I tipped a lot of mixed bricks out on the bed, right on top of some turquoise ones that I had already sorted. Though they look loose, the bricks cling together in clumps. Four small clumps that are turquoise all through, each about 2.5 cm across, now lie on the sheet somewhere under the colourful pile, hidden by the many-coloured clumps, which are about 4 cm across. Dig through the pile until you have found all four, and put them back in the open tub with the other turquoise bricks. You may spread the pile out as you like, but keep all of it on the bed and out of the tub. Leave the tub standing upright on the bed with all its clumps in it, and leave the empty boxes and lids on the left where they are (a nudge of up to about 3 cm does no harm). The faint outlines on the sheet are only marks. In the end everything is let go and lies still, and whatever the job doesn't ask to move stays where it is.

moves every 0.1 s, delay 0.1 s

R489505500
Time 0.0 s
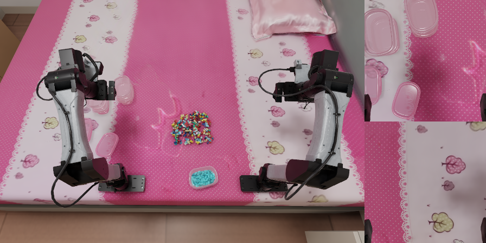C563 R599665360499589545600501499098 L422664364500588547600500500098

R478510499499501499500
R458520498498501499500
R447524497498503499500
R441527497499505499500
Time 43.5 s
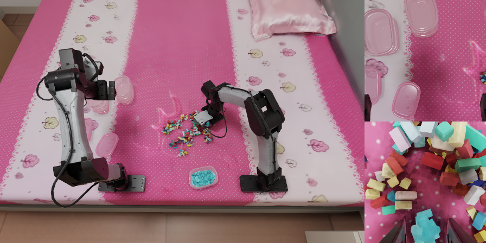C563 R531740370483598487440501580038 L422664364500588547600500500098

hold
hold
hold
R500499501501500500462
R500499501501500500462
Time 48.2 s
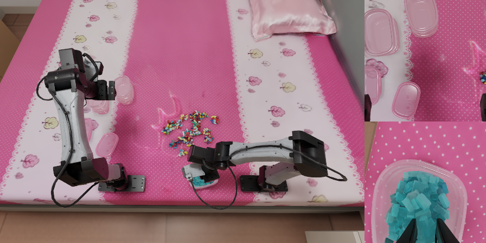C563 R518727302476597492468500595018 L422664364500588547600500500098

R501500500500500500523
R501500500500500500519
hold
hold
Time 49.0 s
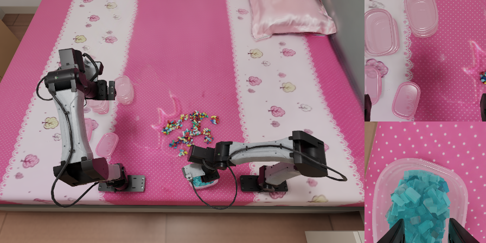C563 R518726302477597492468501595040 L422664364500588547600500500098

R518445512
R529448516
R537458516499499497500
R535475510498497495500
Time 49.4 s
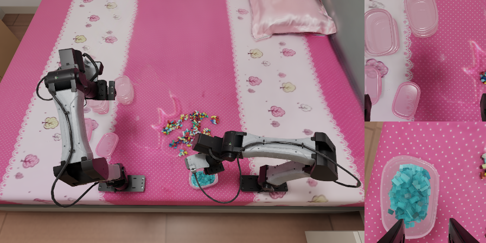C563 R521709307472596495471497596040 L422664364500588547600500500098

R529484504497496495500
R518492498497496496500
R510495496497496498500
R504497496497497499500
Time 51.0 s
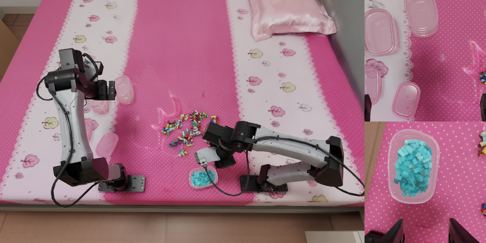C563 R529703309476597491468500595040 L422664364500588547600500500098

hold
hold
hold
hold
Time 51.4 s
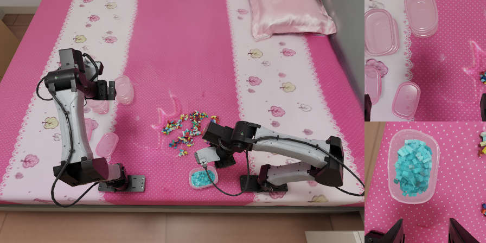C563 R529703309476597491468500595040 L422664364500588547600500500098

hold
hold
hold
hold
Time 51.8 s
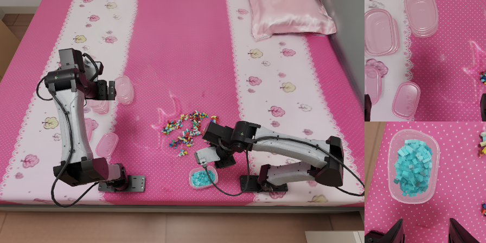C563 R529703309476597491468500595040 L422664364500588547600500500098

done
